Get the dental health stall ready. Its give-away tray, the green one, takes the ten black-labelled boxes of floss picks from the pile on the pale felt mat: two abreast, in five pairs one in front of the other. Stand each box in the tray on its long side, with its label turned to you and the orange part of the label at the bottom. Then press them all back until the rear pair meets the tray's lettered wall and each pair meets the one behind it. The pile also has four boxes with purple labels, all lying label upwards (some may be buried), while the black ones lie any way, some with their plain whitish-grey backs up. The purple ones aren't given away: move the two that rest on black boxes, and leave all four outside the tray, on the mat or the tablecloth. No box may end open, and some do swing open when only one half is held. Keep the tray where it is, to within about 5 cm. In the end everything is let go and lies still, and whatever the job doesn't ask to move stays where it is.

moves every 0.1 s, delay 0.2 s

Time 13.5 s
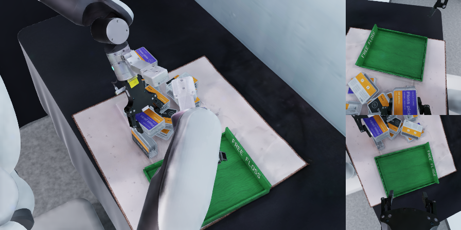C552 R514687360510591539597482516070e487641259 L484711402534587464427499431058e397637467

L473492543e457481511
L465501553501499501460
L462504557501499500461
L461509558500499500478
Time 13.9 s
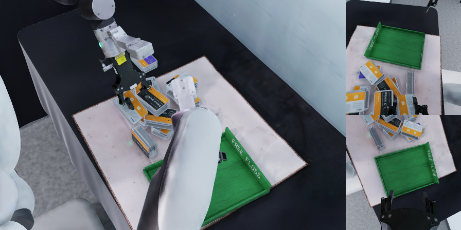C552 R514687360510591539597482516070e487641259 L477703413534586463427500432040e385630472

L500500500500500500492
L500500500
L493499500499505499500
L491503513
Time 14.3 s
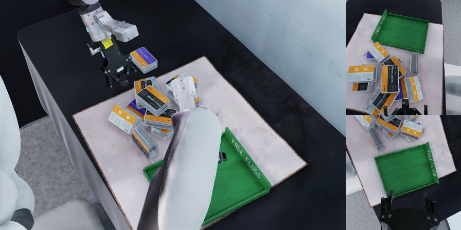C552 R514687360510591539597482516070e487641259 L467704429535587464427501432000e369627473

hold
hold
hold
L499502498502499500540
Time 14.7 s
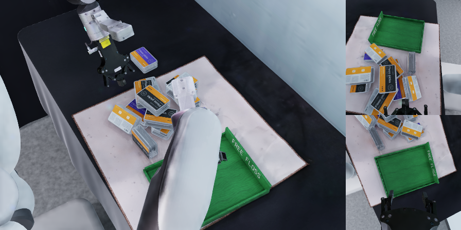C552 R514687360510591539597482516070e487641259 L465704430534586463426500433000e368626473

L499503497503498499540
L497506491507497498540
L496508488510495497540
L493511479513495497529
L492514476516494496517
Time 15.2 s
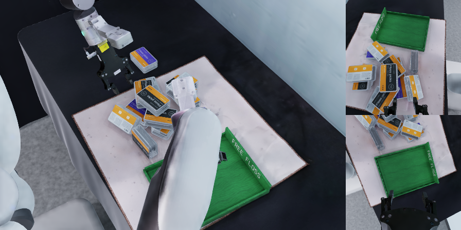C552 R514687360510591539597482516070e487641259 L465706430537588470429506430041e368627472

L491515472517494496505
L491515471517494496500
L491515471515495497500
L492516473514495497500e537542484
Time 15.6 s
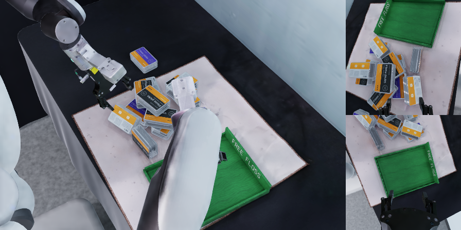C552 R514687360510591539597482516070e487641259 L463711423545589499439530426069e375635472

L493519477512496497500e534532485
L493522481510497498500e532525485
L495519487505499500500e522512491
L497512493
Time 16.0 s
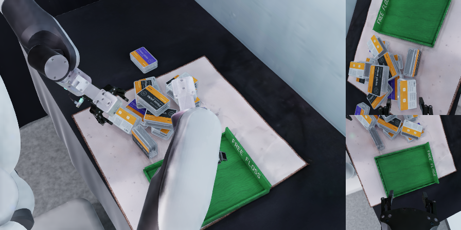C552 R514687360510591539597482516070e487641259 L461717416549585518447546429069e386647468

L501503500
Le504497500
Le504497500
hold
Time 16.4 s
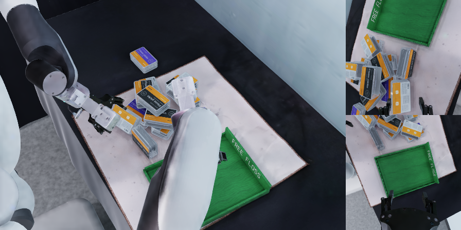C552 R514687360510591539597482516070e487641259 L460721414548585521447547430069e390650466

hold
hold
L502504502501500500500
L504508505
L508515510
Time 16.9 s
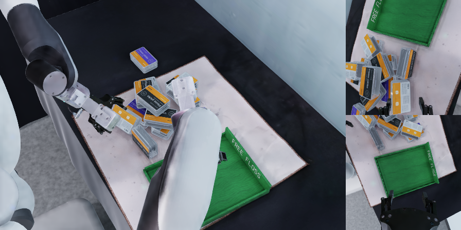C552 R514687360510591539597482516070e487641259 L460721414548585521447547430069e391649466

L511521515e511486502
L508518515e514482502
L507510512
L504504506501500500460
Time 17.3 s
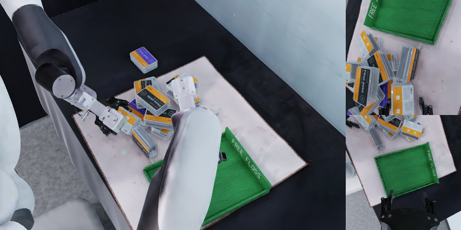C552 R514687360510591539597482516070e487641259 L463728417548585521447547429069e393647466

L501501503501499500460
L501500500501499500460e510491499
L501500500500500500460e511488500
L501494501501501500460
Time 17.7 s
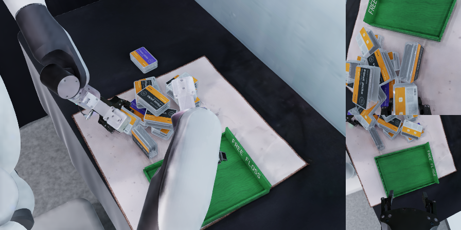C552 R514687360510591539597482516070e487641259 L465729420548585522447548430059e395644467

L500489501
L501475500
L502464500e500475505
L501463505498500499490e495468508
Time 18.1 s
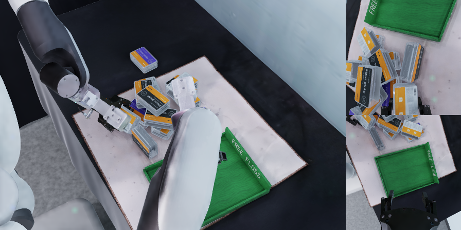C552 R514687360510591539597482516070e487641259 L464728420547585522447548430059e397641467

L498467509498501500490
L489474521495500503490
L484479528491500505490
L477484544489498507490e433465509
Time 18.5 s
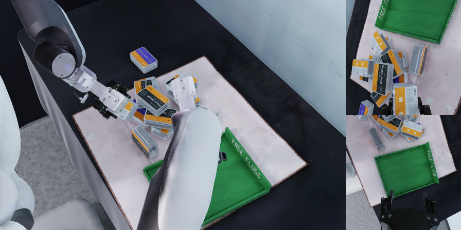C552 R514687360510591539597482516070e487641259 L462714422545587518445543429059e392629470

L471489551487498509490e429469502
L469497556486498510490e433482496
L467505559485498512490e442495493
L468524554486498511490e463505495
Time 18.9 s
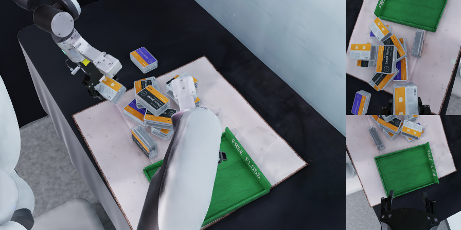C552 R514687360510591539597482516070e487641259 L453710435535594502440524424059e370619472

L472539547488498510490e484510498
L481541529494497507490
L491534512497499503490
L495520503
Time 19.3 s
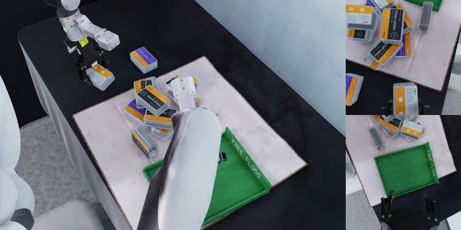C552 R514687360510591539597482516070e487641259 L442720453523596486440503420059e358619471

L497510502
L500503500
hold
hold
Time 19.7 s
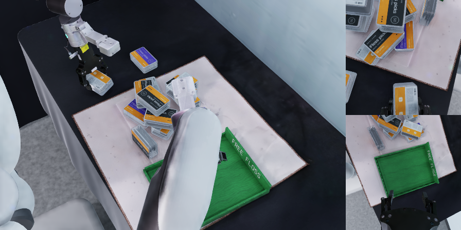C552 R514687360510591539597482516070e487641259 L440727454521596484440500420059e360621472

hold
L501504500
L501508500499500499490
L500513500
L498516501
L498510500500500500514e499508500
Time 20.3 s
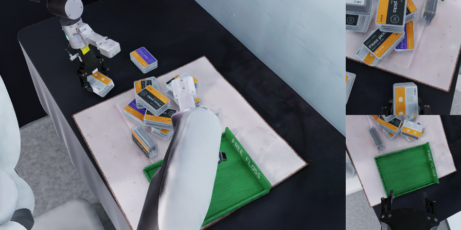C552 R514687360510591539597482516070e487641259 L441730454522596483440500420059e361622472

L499504500500500500512e496507499
L497502500500499500510
hold
L500491500
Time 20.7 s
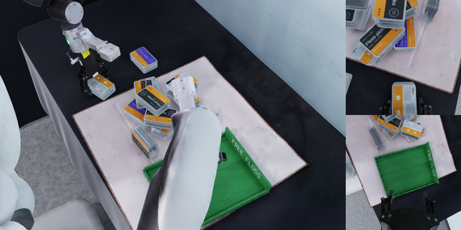C552 R514687360510591539597482516070e487641259 L440733454522596483440500420068e362624472

L501483499
L508472496
L514465493500501500500
L527466485500503500500
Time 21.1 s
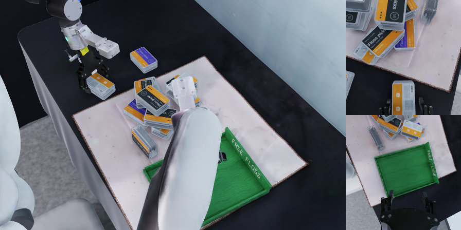C552 R514687360510591539597482516070e487641259 L440729454522596484440500420069e361623472

L537471479501504499500
L548473471501505499500
L556473469501505500500
L559472468501506500500
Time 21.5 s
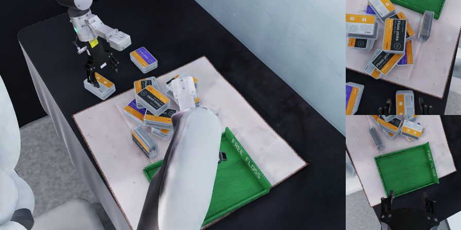C552 R514687360510591539597482516070e487641259 L451717447521596483438499422069e368620472

L557473468501506500500e557496491
L546480473501505500500e547498489
L537489477501504500500
L522499486
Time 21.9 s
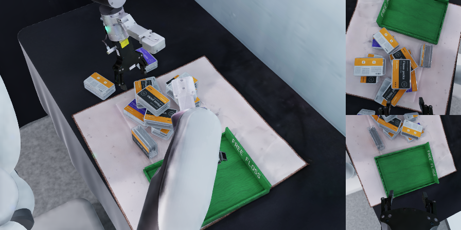C552 R514687360510591539597482516070e487641259 L472707437519597482433500426069e388617471

L513505491
L504507497
L501503499
Le501494499
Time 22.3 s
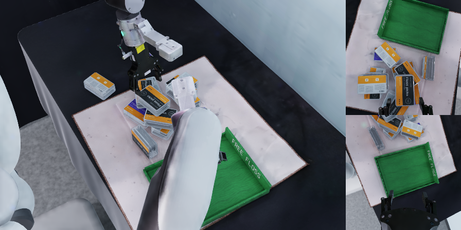C552 R514687360510591539597482516070e487641259 L482706431518597483431500428069e400617468

Le501493499
hold
hold
hold
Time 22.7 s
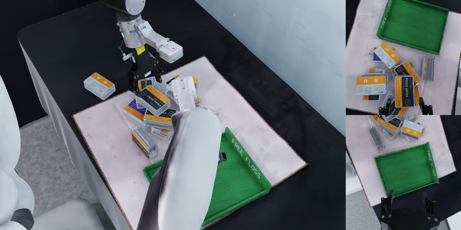C552 R514687360510591539597482516070e487641259 L482706430518597482431500428069e401616467

hold
R500500502501501501482 L501505500
R500500505503501502482 L500510500
R499500511506503503489 L498521499
R499501515508505504500 L498529500
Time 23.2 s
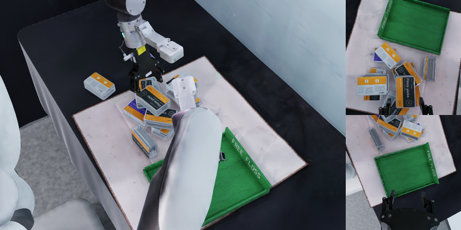C552 R514687360510591540597483515059e486641259 L483707430519597483431501428069e401617467

R498502520512507507500 L498526500
R498502524514509508500 L498518499
R498503526515509510500e493522503 L499509499500500501460
R497503527515508511500e493521504 L499504500500500501460
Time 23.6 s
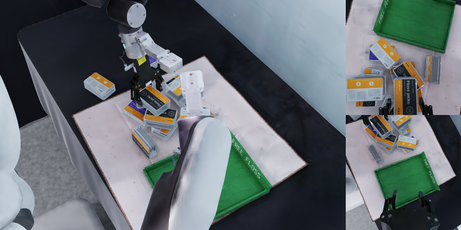C552 R514686367508585553599488504053e485647260 L483716430519597483431500428069e403621467

R500502525514508510500 L500500500500500500460
R497502527515508511500 L499500500500500500460
R497502527515507512500 L499495500500500500460e501492499
R497502527515506513500e491521509 L499489500500500500460e500489500
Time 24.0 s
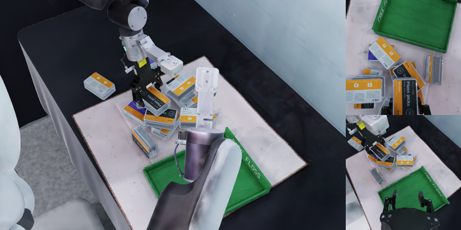C552 R514685379504572569600503491053e482657262 L483718430518597483431500428057e403621467

R498501528515506514500e493518509 L503475499500498498490
R499503526514506513500 L504466496499495496490
R499502527515505513500 L513466494497488489490
R499501527515504514500 L518472491495482484490
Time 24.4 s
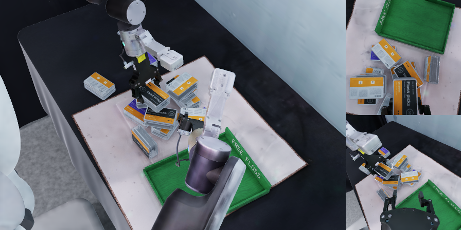C552 R513685390500556583596523484053e478667267 L483711430520596483433501426057e401619467

R499501526514504514500 L521483486491475478490
R498500526513503514500 L526489483487470473490
R498501521511502512500 L527492480481468470490
R499500517509501509500 L527492480477469469490
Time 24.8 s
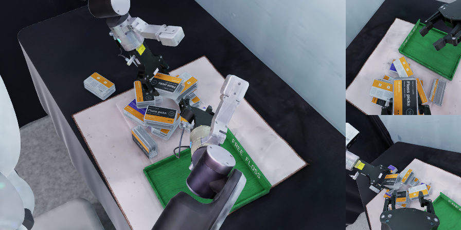C552 R513685401496537593588545486053e474675274 L493700427551585486459509409057e392626470

R500500510505501506500 L520496481477477473490
R499500507503500504500 L519497482479482476490
R499500503 L514499485484488483490
L510501489488493488490
